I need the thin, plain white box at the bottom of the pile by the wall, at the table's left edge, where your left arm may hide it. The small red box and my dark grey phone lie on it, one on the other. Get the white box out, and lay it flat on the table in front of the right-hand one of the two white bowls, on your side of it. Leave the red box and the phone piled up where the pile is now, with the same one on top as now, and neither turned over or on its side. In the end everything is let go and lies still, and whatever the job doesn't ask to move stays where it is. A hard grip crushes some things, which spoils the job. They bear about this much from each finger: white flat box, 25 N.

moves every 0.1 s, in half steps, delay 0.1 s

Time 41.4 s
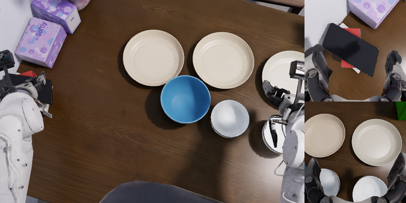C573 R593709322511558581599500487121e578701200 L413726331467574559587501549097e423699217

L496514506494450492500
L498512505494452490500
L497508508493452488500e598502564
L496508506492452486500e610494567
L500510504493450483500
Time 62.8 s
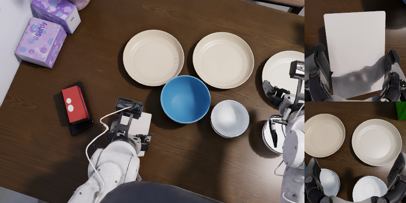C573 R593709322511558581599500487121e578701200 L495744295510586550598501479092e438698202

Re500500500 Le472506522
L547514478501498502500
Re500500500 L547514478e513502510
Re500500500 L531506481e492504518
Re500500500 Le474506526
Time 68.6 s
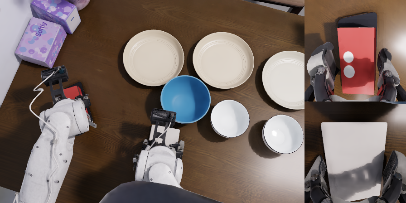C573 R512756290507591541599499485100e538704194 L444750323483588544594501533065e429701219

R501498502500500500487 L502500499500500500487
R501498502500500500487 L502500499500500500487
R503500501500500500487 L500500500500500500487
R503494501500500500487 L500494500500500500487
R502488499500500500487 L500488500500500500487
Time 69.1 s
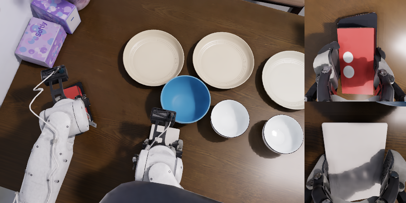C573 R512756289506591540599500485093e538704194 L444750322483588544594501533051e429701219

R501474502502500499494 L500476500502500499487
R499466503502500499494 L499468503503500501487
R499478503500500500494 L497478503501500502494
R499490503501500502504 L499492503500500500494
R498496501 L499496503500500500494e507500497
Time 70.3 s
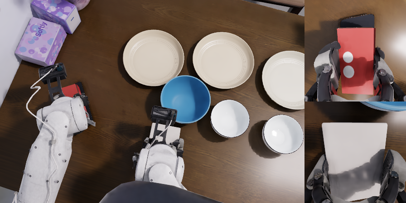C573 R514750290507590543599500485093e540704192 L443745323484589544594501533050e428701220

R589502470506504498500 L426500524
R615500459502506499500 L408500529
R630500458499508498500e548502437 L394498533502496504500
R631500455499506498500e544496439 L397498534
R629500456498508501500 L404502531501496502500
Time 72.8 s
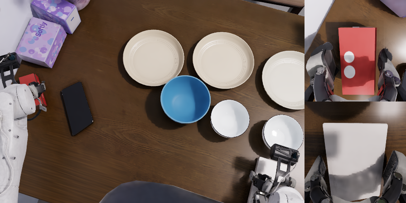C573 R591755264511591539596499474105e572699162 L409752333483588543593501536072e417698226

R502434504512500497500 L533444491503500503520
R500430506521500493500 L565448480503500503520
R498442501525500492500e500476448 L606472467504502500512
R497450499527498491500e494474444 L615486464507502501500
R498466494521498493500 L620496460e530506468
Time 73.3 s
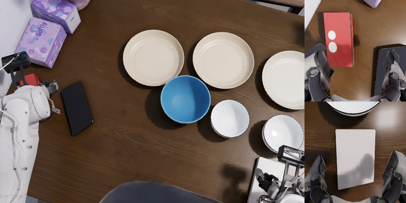C573 R591739265516582555596498474105e572696156 L426742328480586547593502537091e420699222

R498474494516500496500 L614494462504502500500e531506476
R497488497508500499500 L586496471
R497496499 L563500479
L527498491
L514500497e514502492
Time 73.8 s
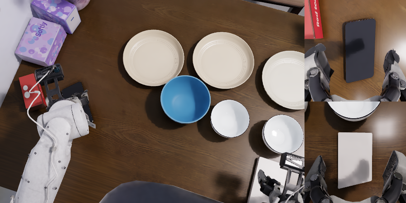C573 R591736264518578560596498474105e570694150 L444741322480585549593501536091e427700217

Le512502493
hold
hold
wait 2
L496520506497500499500
L496542510495500498500
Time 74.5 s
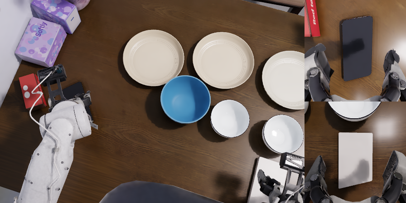C573 R591736264518577561596499474105e570694150 L445743322481585549593501536091e429700218

L494558507492502497500
L498562505490502497500
L496550502493500499500
L500538500
L499522498498500501493
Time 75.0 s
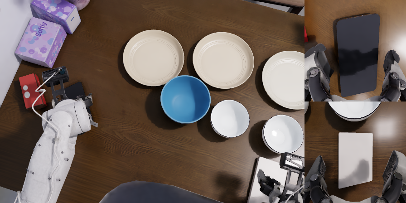C573 R591736264518577561596499474105e570694150 L443756324482588544594501535090e430701219

L501510497498500501493
L502502499500500500486
L502502499500500500486
L502502499500500500486
L502502499499500498486
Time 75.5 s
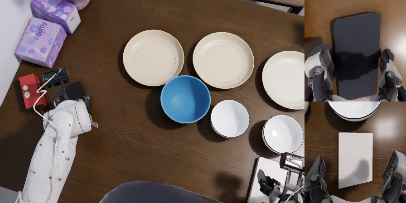C573 R591736264518577561596499474105e570694150 L443756324482588544594502535077e430701219

L502496499499500498493
L501490497500500500493
L502476499500500500493
L501466502
L498474505
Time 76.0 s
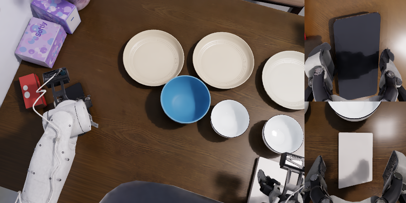C573 R591736264518577561596499474105e570694150 L444753323483589543594501535077e430701219

L498486505
L497494503
L497496503
L497496503
L497496503
L499496503
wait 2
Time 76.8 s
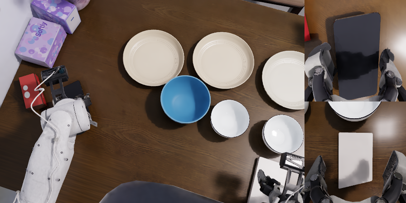C573 R591736264518577561596499474105e570694150 L444751323483588544594501535077e429701220

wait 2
L487476505
L475454508
L448448521
L433460525
L418478527501496502490
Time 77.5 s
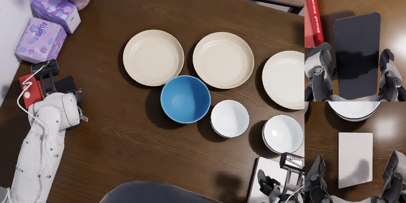C573 R591736264518577561596499474105e570694150 L435743326483588543594501535077e424700223

L414492529
L412500528
L410500528501496502490
L416504526
L421508524
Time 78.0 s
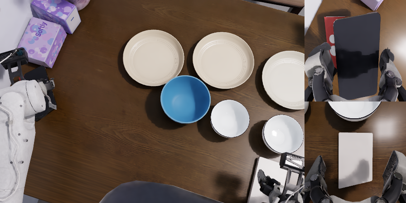C573 R591736264518577561596499474105e570694150 L415742333482588543593501536077e417698227

L450524514e475492508
L478538505e487496501
L497530497498498501516
L500514496497498499516
L504506498499500498511
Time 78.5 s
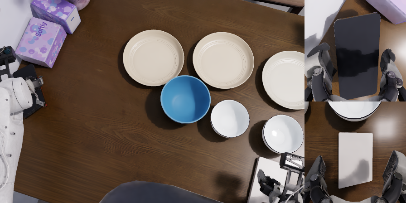C573 R591736264518577561596499474105e570694150 L408747336480588544593502538090e414697229

L503506497
L501506497
L501506497
L501504497
hold
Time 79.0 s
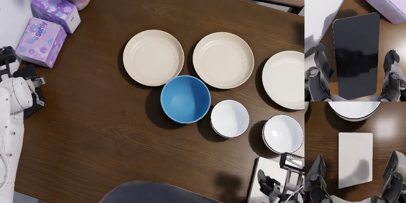C573 R591736264518577561596499474105e570694150 L408747335481588543593501538091e414697229

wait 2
L499480498
L499458498
L500432496506500504500
L501418491511498506500
L504432490510498504500
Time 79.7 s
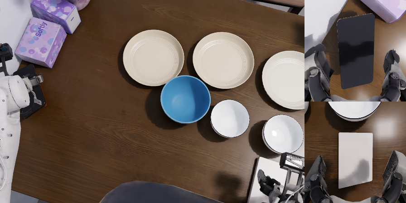C573 R591736264518577561596499474105e570694150 L409736334480587546592501538091e412696228

L503448490510500503500e471488486
L500474494e473488492
L497492497
hold
hold
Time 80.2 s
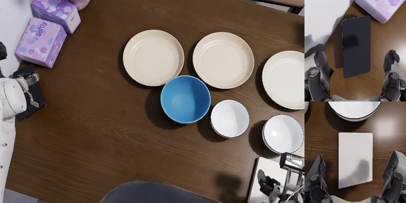C573 R591736264518577561596499474105e570694150 L409730332479585549592501538091e409695225

hold
hold
hold
hold
hold
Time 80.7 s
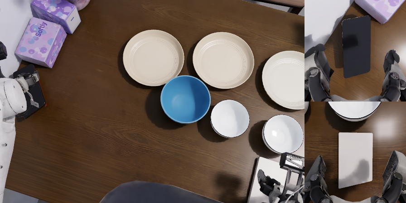C573 R591736264518577561596499474105e570694150 L409730332479584549592501538091e409695225

hold
hold
hold
hold
hold
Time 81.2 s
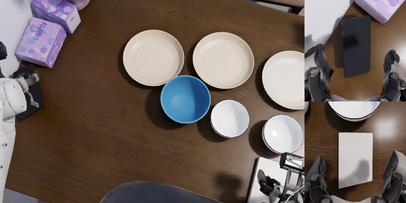C573 R591736264518577561596499474105e570694150 L409730332479584549592501538091e409695225

hold
hold
hold
hold
hold
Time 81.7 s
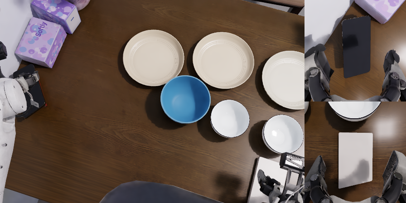C573 R591736264518577561596499474105e570694150 L409730332479584549592501538091e409695225

done
